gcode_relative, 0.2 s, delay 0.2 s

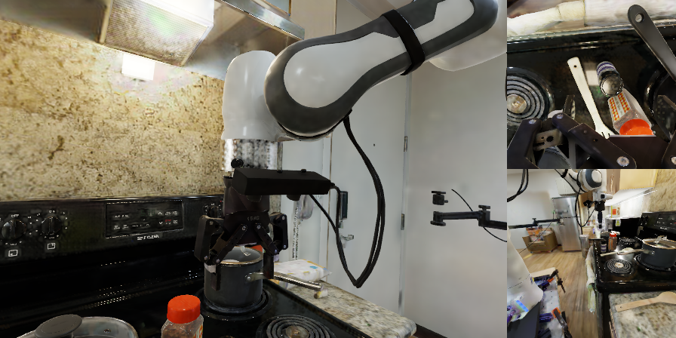R 533 157 266, 0 0 -100, 52 85 0, 88. Camera 342 505 439, 46 -89 1, -89 -46 4

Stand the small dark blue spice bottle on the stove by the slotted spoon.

M2
